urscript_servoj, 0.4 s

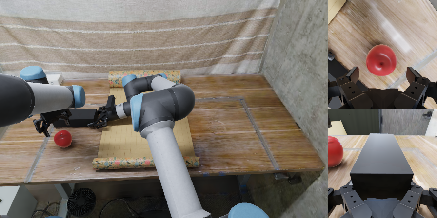R joints -164 -21 44 25 26 -225, 628 299 23, 3 94 -33, 100 -3 0, 74. L joints -178 -78 116 -127 -90 137, 491 404 105, -1 0 -100, -71 70 0, 85. Camera -203 -12 817, 74 -5 -67, -7 -100 0
servoj([-2.8649, -0.3593, 0.7718, 0.4329, 0.4507, -3.9288]) # right
rq_move(32) # right
servoj([-3.1046, -1.3668, 2.0219, -2.2238, -1.5684, 2.3915]) # left
rq_move(1) # left

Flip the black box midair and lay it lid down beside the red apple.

servoj([-2.8651, -0.3539, 0.7714, 0.4272, 0.4495, -3.9278]) # right
rq_move(102) # right
rq_move(0) # left
